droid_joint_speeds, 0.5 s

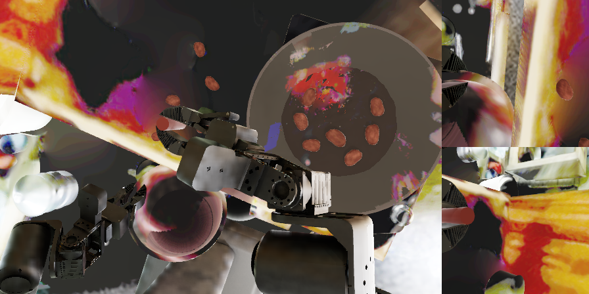R joints -49 -20 29 -116 -13 63 68, 458 66 287, 5 89 -46, 100 -3 5, 17. L joints 32 18 8 -149 75 75 56, 252 186 -27, 49 -9 -87, -1 -100 10, 10. Camera 495 -97 801, -8 14 -99, 32 -93 -16

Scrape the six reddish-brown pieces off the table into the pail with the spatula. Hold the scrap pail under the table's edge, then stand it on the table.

[0.06, 0.02, -0.07, -0.23, -0.09, 0.29, -0.01, 1.00, 0.00, 0.00, 0.00, 0.00, 0.00, 0.00, 0.00, 1.00]
